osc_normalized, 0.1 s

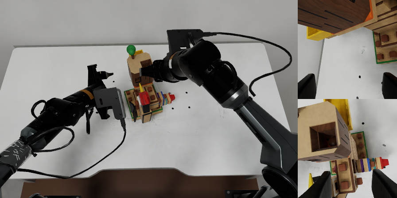R 346 -38 319, 48 25 -84, 17 -97 -19, 37. L 355 122 228, 67 -37 -64, -72 -15 -67, 65. Camera -1 4 850, 44 0 -90, -2 -100 -1

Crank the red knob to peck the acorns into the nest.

[-0.014, -0.027, -0.022, 0.028, 0.038, -0.049, 0.16, 0.061, 0.012, 0.011, -0.027, 0.056, 0.009, -0.30]
